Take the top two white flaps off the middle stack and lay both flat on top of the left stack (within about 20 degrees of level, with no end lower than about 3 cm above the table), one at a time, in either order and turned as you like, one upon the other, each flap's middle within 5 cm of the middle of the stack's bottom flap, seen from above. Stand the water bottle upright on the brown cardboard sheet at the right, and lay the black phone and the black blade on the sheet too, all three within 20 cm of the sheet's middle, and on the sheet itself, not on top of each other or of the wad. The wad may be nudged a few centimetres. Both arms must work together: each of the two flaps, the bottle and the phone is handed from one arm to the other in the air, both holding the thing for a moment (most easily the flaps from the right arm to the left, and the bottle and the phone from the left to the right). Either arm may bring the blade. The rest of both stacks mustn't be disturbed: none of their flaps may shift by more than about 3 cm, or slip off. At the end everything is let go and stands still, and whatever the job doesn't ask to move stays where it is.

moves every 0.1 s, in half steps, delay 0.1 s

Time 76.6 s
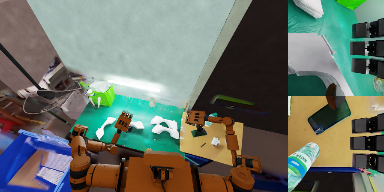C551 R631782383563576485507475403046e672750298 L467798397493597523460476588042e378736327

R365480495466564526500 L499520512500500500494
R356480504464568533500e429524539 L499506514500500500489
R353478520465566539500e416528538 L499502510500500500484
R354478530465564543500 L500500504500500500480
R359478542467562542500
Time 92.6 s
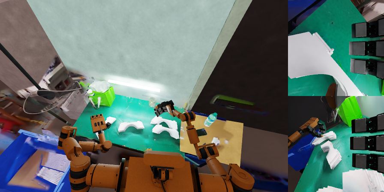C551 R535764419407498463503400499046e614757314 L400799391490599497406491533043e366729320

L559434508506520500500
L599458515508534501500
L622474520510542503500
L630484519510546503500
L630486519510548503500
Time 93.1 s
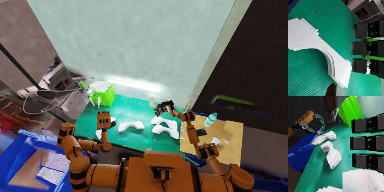C551 R535764419407498463503400499046e614757314 L421785394488599505417487555049e366723324

L630486519510548501500
L630486519510546501500
L630486519510546503500
L617500514508540503500
L603516509508536503500
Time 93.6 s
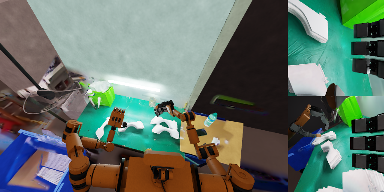C551 R535764419407498463503400499046e614757314 L454782399492598519447480582049e373723330

L564540498504522502500
L531560488502508502500e521550489
L513556487e515550483
L507548487
L504524494
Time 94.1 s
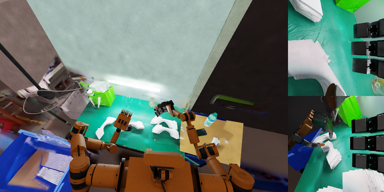C551 R535764419407498463503400499046e614758314 L466794397492597522459477588049e379731331

L502506498
hold
hold
L500516504
L501534508500496500500
L501536508500494500492
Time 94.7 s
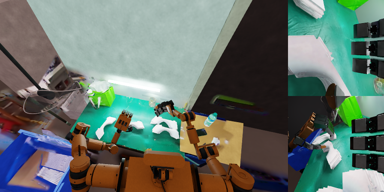C551 R535764419407498463503400499046e614758314 L467797398493597523458476588049e381734331

L502532506500498500492
L499520510500500500493
L499508512500500500489
L499500508500500500483
L500500502500500500480
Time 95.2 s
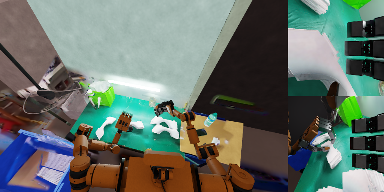C551 R535764419407498463503400499046e614758314 L466803400493597523457476587031e384738330

hold
hold
L500500500500500500505
hold
hold
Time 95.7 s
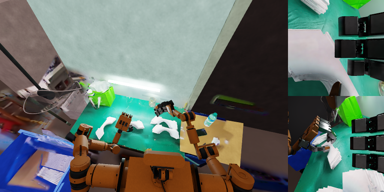C551 R535764419407498463503400499046e614758314 L467803401493597523457476587010e384738330

hold
hold
L500490500
L500480500
L500462500
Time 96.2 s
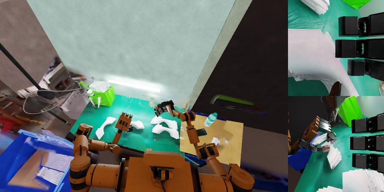C551 R535764419407498463503400499046e614758314 L467803400492597523457476587010e384738330

L498448502
L500450502
L500458502
L500478500
L498492500
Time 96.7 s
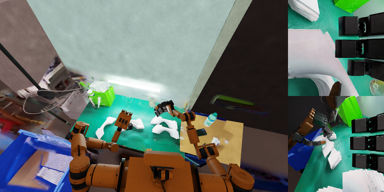C551 R535764419407498463503400499046e614758314 L467791400493597523457476587010e380731332

hold
hold
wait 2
L498484502
L494468502500498500500
L503440508500492502500
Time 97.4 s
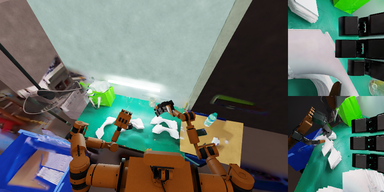C551 R535764419407498463503400499046e614758314 L467789400492597522457476587010e380729332

L517420509500490502500
L547422511500488500500
L571432513500486500500e556520524
L587444512498486500500e578534527
L591446512498486500500
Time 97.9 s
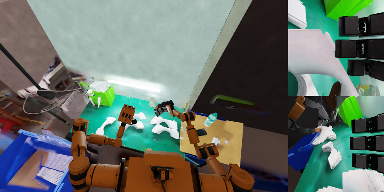C551 R535764419407498463503400499046e614758314 L476770404487597522447474581010e387727337

L593448510498488500500
L589450512500488500500
L569460509500490500500e581524508
L548474505500494500500e556524498
L522490500
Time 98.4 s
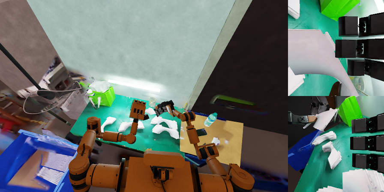C551 R535764419407498463503400499046e614757314 L497757407484597521440474576010e409732343

L506498500
hold
hold
R488498497
R473498492500500502500
R453498485502498504500
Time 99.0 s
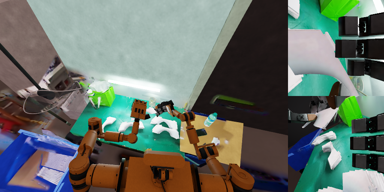C551 R535764419407498463503400499046e614757314 L498757407484596521439474575010e412734343

R440498480504498504500 Le499516490
R440496480504500502496 Le499518490
R447498482504500502500
R461500487502500502493
R473504490500500500491
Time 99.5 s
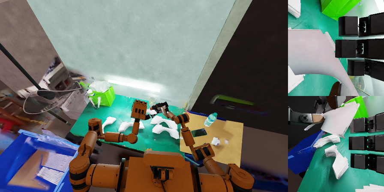C551 R520763414408496462506400496036e607758311 L498758407484597520439474575010e412736342

R486504495500500500477e502498504
R496500500500500500473e508498505
R500500500500498498506
hold
R500500500500500500505
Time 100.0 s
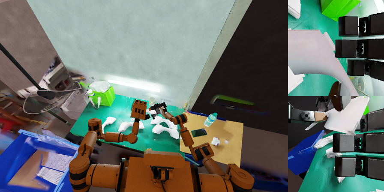C551 R517763413408496462506400496004e606758311 L498758407483597520439474575010e411736342

hold
hold
hold
L500500500500500500538
L500500500500500500538
L500500500500498500511
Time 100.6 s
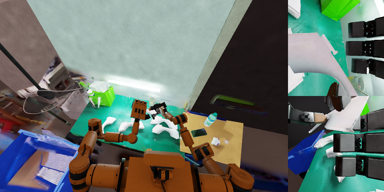C551 R517763413408496462506400496004e606758311 L498758407483597520439474575042e411736341

hold
hold
hold
hold
hold
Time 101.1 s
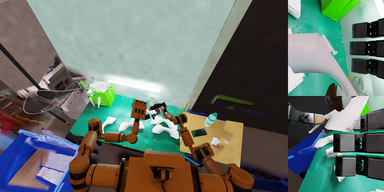C551 R517763413408496461506400496004e606758311 L498758407483597520439474575046e412736341

hold
L502492496506502500500
L505484490510502499500
L505480490512500497500e503516490
L505482488512500497500e503518490
L503490492508502499500
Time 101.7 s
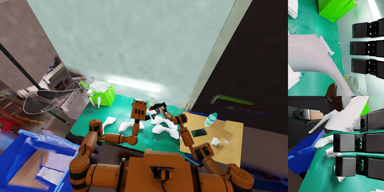C551 R517763413408496461506400496004e606758311 L498755406484595526439470573046e412738341

L502496498
hold
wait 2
L498514504500500498500
L496526506502500494500
L494528506
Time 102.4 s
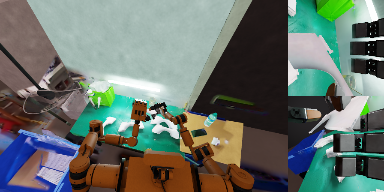C551 R517763413408496461506400496004e606758311 L499754405487595529439469573046e412739340

L494524506
L498512504
hold
hold
hold
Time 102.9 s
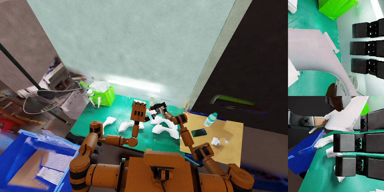C551 R517763413408496461506400496004e606758311 L499759406488595530438469572046e412741338

L498504504500500500493
L497508508498498498493
L495504510498498498495
L495500510500500500492
L498500506500500500484
L498500502500500500481
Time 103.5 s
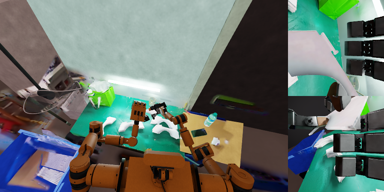C551 R517763413408496462506400496004e606758311 L498760407488595529438470573021e411741338

hold
hold
hold
hold
hold
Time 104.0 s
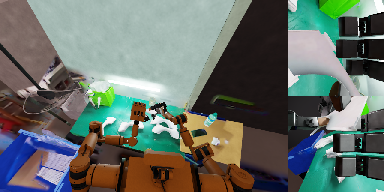C551 R517763413408496462506400496004e606758311 L498761407488595528438471573010e411741338

hold
R500500500500500500536
R500500500500500500536
R500500500500500500511
hold
hold
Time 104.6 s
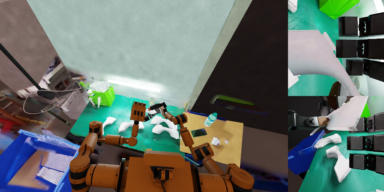C551 R517763413408496462506400496038e606758311 L498761407488595528438471573010e411741338

hold
hold
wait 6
R516498505500500500506
R533494512500500500506
R560498520498500498500 L481502491
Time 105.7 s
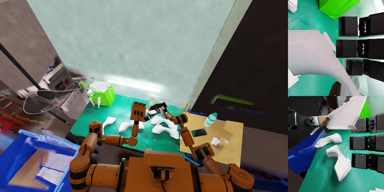C551 R519763413408496461506400496044e607758312 L498761407488595528438471573010e410741338

R580504525496502496500 L463504483
R570504523496502496500 L426508475498494500500
R551504518496500498500 L398514471496490498500
R527500508 L376524477494478496500
R508500501 L366528479492470497500
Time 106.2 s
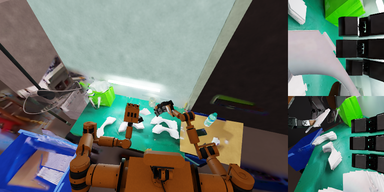C551 R535764419407497462503400499045e615757314 L481762403488596526433472569010e399740335

L364530481490466495500e451492483
L364532481488466495500e453484487
L362532481488466495500
L362530481488466495500
L362530481488466495500
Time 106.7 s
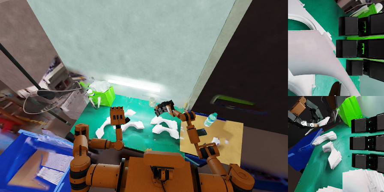C551 R535764419407497462503400499045e616757314 L445769398486598513415481549010e385738330

L364530481490466495500
L369532483490466497500e453470485
L373532483490468497500e455464487
L391534486492478497500
Re490502497 L407542484496486498500
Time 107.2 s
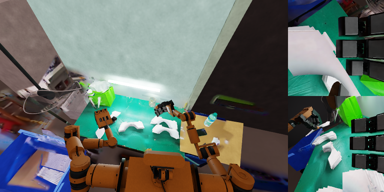C551 R535764419407497462503400499045e615757314 L412778393489599500404489524010e373733324

Re488502497 L433538489498494500500
L453534489
L478518496e492488499
L494506496e501490508
hold
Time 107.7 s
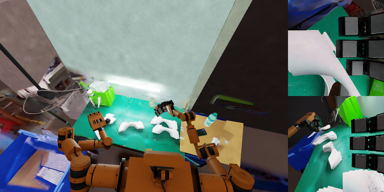C551 R535764419408497462503400499045e615757314 L399786391489599497403490520010e366730319

hold
hold
hold
L500518498502500504500
L498538496503502510500
L498550496503502512500
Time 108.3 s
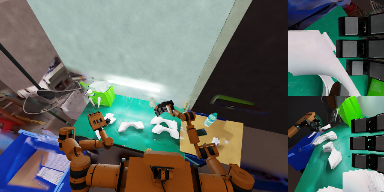C551 R535764419408497462503400499045e614757314 L399786392488599499403489519010e366731319

L496554494503502512500
L500540496
L500526498
L500512500500500500533
L500504500500500500533
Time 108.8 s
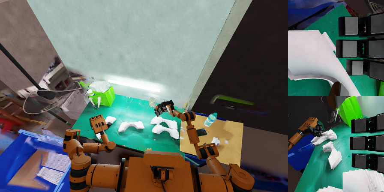C551 R535764419408497462503400499045e614757314 L397798390481598500404481520021e371738318

L502502500500500500509
hold
hold
hold
hold
